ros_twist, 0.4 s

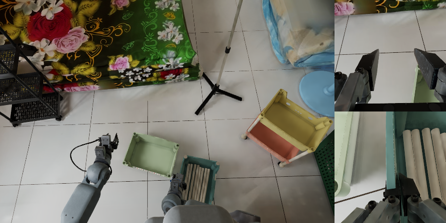R 314 -7 84, 56 -22 -80, -22 -97 11, 3. L 517 380 301, 82 0 -57, 0 -100 0, 46. Camera 79 52 1532, 42 1 -91, -1 -100 -2

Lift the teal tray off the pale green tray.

right_twist: {linear: {x: 0.003, y: -0.001, z: -0.030}, angular: {x: 0.00, y: -0.01, z: 0.01}}
right_gripper: {position: 0.001}
left_twist: {linear: {x: 0.000, y: 0.000, z: 0.000}, angular: {x: 0.00, y: 0.00, z: 0.00}}
left_gripper: {position: 0.045}
